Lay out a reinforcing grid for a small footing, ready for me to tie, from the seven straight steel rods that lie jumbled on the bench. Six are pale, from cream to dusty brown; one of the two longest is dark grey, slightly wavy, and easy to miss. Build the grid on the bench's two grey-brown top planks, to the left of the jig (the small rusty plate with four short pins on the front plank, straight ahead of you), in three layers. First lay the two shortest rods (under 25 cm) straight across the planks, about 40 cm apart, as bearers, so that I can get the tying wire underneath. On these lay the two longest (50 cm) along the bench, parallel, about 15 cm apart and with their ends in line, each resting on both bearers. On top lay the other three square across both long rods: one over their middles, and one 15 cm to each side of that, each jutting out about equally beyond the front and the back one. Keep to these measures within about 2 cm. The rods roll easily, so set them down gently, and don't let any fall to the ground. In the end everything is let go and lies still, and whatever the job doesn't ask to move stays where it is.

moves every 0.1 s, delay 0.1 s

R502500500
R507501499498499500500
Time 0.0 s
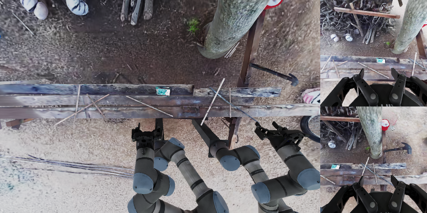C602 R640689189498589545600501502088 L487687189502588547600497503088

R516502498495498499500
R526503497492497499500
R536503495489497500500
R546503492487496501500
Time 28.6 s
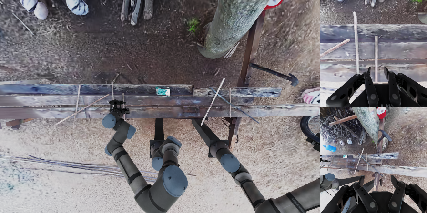C602 R707689169462587531593536513088 L433776186501600500600499500047

L500494501
L500497501
hold
hold
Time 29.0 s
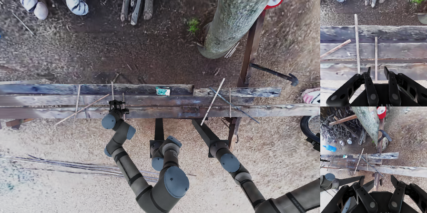C602 R707689169462587531593536513088 L433774187500600500600500500047

hold
hold
hold
hold
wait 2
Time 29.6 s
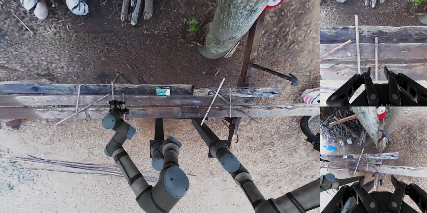C602 R707689169462587531593536513088 L433774187500600500600500500047

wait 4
L502499502
L509499509500501501500
L520499519
L535498533501503501500
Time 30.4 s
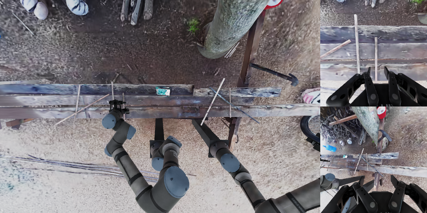C602 R707689169462587531593536513088 L434774187500600500600500500047

L551498546501504502500
L569498557502505502500
L588498564502506502500
L608497568502507502500
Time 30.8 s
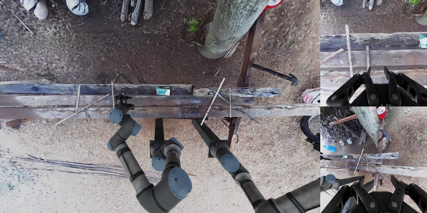C602 R707689169462587531593536513088 L444774197499600500600501497047

L588498553502506501500
L603497551502507501500
L618498548503507501500
L597498537503506501500
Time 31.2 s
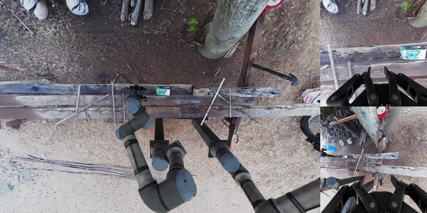C602 R707689169462587531593536513088 L467774212498600502600502491047

L617498535503507501500
L634498528503507501500
L610498521503506500500
L630498514503507500500
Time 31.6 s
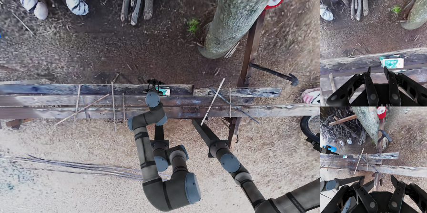C602 R707689169462587531593536513088 L495774221497600504599503486047

L644498504504507499500
L617498500503506499500
L633498490503507499500
L641499478503507499500
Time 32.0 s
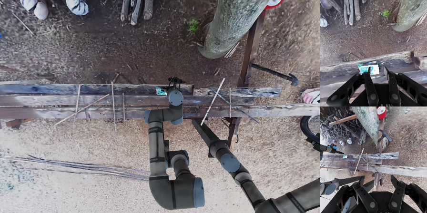C602 R707689169462587531593536513088 L526773224498600507598503480047

L614499480502506499500
L623499469503506498500
L626499458503507498500
L600499464502505498500
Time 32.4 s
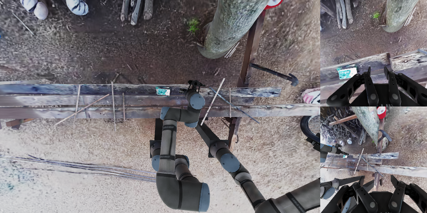C602 R707689169462587531593536513088 L556773220499600509597503475047

L604499456502506498500
L601499450502506498500
L600499445502506497500
L593499443502505497500
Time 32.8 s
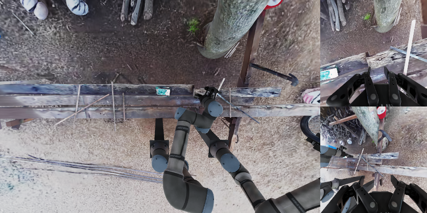C602 R707689169462587531593536513088 L581773211501599510596502471047

L578499449501504498500
L558499460501503498500
L537499474
L522499485
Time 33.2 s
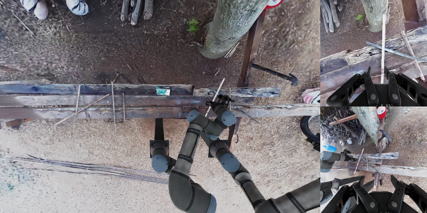C602 R707689169462587531593536513088 L601773199504599511594500467047

L511499492
L506499497
L503499499
L502499500
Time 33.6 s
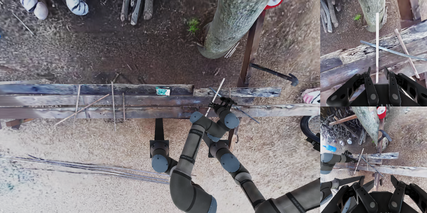C602 R707689169462587531593536513088 L605773196504599511594500467047

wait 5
L499505499
L499509498
L499514497
L499517496
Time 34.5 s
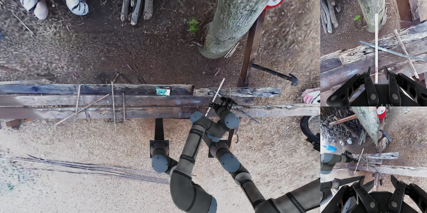C602 R707689169462587531593536513088 L605774196504599512594500466047

L499519497
L499519498
L499520499
L500520500
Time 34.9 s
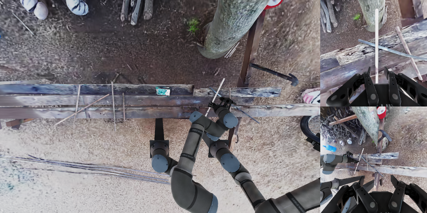C602 R707689169462587531593536513088 L605778196504599512594500466047

L500518500
L500516500
L500512500
L499510500
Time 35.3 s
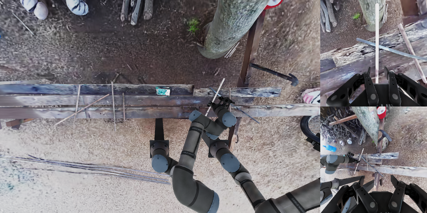C602 R707689169462587531593536513088 L605782196504599512594500466047

L499508500
L499506499
L499504499
L499503499
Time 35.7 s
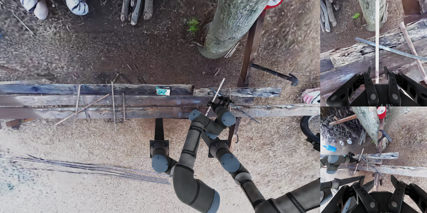C602 R707689169462587531593536513088 L605784196504599512594500466047

L499502499500500500460
L499502499500500500460
L499502499500500500460
hold
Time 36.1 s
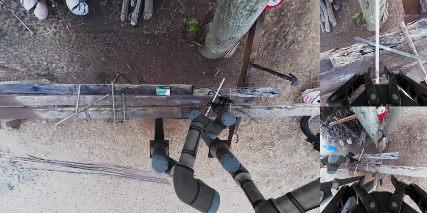C602 R707689169462587531593536513088 L605784196505599512594500466040

L500501500500500500468
L500500500500500500483
L500496500500500500490
L500492500500500500490
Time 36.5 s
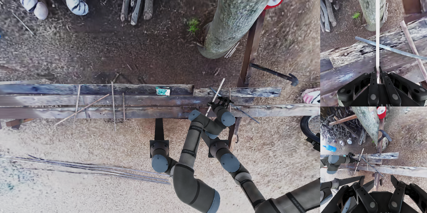C602 R707689169462587531593536513088 L605784196504599512594500466011

L500486500500500501490
L500480501
L501475502
L501474501
L501473501
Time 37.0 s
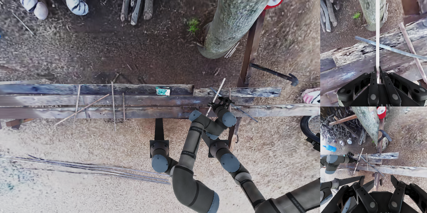C602 R707689169462587531593536513088 L605781196504599512594500466011

L501477501
L501477501
L501477501
L501475501
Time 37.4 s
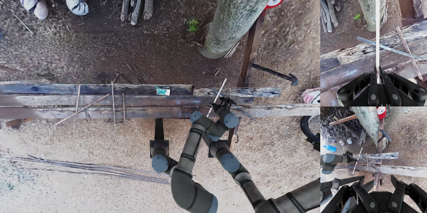C602 R707689169462587531593536513088 L605776196504599512594501466011

L501474500
L501473500
L501477500
L501483500
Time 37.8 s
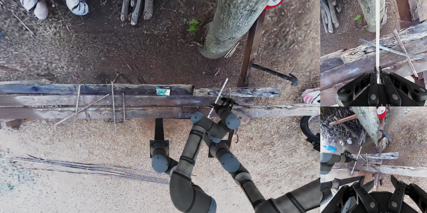C602 R707689169462587531593536513088 L605770196504599512594501466011

L501489501
L501493501
L501495501
L501496501
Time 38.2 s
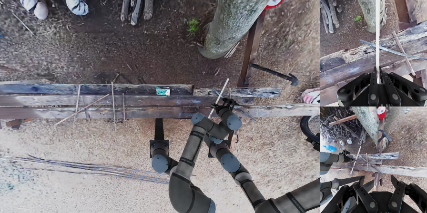C602 R707689169462587531593536513088 L605768196504599512594501466011

L500498500
hold
hold
hold
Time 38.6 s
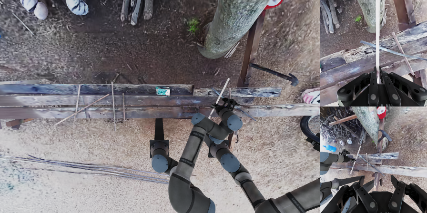C602 R707689169462587531593536513088 L605767196504599512594501466011

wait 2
L495501501499496500490
L482502503498487500490
L465503504497475500490
L451504505496465500490
L445504504496461500490
